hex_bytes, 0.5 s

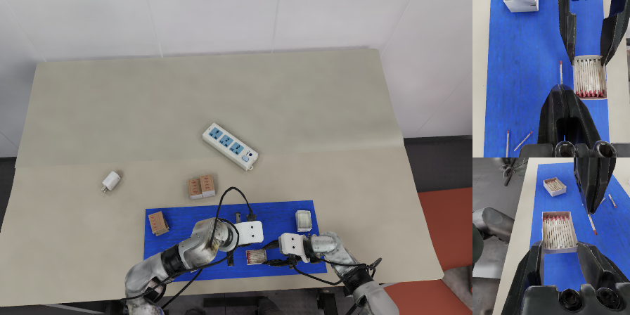R 85 969 192, -88 47 -6, -6 1 100, 32. L 42 945 221, 55 83 9, 6 6 -100, 0. Camera 1020, 1 90 44, 100 -1 0

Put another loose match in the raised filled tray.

8008008008008008009E681B9518187F980B828FFF
